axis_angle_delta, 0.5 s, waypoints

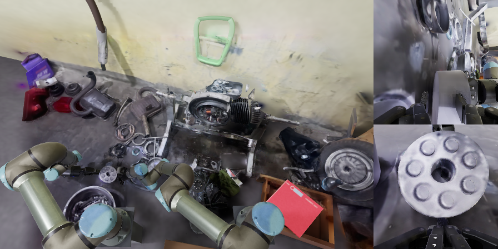R 374 478 15, 7 70 -71, 100 -9 0, 0. L 394 604 74, 10 -89 -45, -3 -46 89, 42. Camera -114 -8 1547, 52 -1 -85, -1 -100 0

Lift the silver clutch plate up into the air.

right position: 0.1 0.1 0.1; rotation: -0.76 0.65 0.04 0.1; gripper: 0.0
left position: -0.1 -0.6 -0.3; rotation: -0.97 -0.16 -0.19 11.0; gripper: 4.2
